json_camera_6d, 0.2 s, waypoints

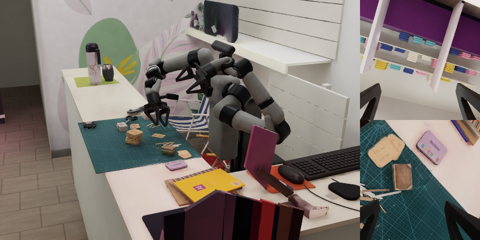R -82 15 1775, 28 94 -21, -43 -7 -90, 75. L 14 -136 1605, -86 49 -15, 44 57 -70, 89. Camera 757, 0 -94 -34
{"right": {"position": [-0.082, 0.015, 1.775], "rotation": [0.856, -0.340, -0.389, -0.435, -0.068, -0.898], "gripper": 0.075}, "left": {"position": [0.014, -0.136, 1.605], "rotation": [0.253, 0.667, 0.701, 0.442, 0.565, -0.697], "gripper": 0.089}}

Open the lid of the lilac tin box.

{"right": {"position": [-0.082, 0.015, 1.775], "rotation": [0.857, -0.338, -0.389, -0.435, -0.068, -0.898], "gripper": 0.033}, "left": {"position": [0.014, -0.120, 1.605], "rotation": [0.266, 0.584, 0.767, 0.488, 0.604, -0.630], "gripper": 0.089}}
